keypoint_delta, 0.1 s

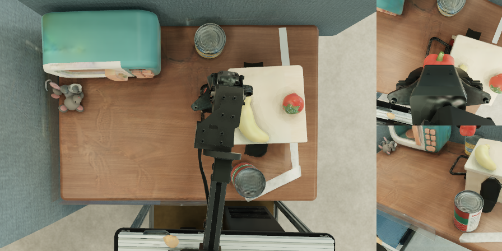R 42 596 29, 1 100 1, 95 -2 32, 42. Camera 769, -2 100 -3, 100 2 0

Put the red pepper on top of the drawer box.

R527501513512500497488501498
